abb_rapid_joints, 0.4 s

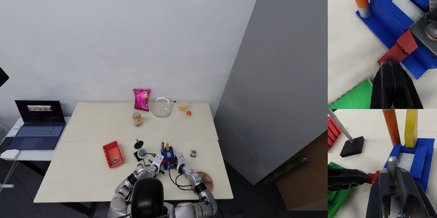R joints -22 -50 21 -9 64 26 9, 341 -103 68, 69 62 -38, 54 -78 -30, 11. L joints -47 14 -36 -2 -69 61 46, 326 -40 31, 60 -37 -71, -52 -85 1, 0. Camera -107 -39 1089, 65 -2 -76, -2 -100 2
T_ROB_R: MoveAbsJ [-21.5,-49.6,21.3,-8.5,63.8,25.9,8.7], vmax, fine, tool0;
T_ROB_R: g_MoveTo 10.5;
T_ROB_L: MoveAbsJ [-46.7,13.7,-35.8,-2.1,-69.1,60.9,45.9], vmax, fine, tool0;
T_ROB_L: g_MoveTo 0.0;

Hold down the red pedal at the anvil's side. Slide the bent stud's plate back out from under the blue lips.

T_ROB_R: MoveAbsJ [-19.2,-50.8,20.3,-10.6,64.5,25.6,8.4], vmax, fine, tool0;
T_ROB_R: g_MoveTo 0.0;
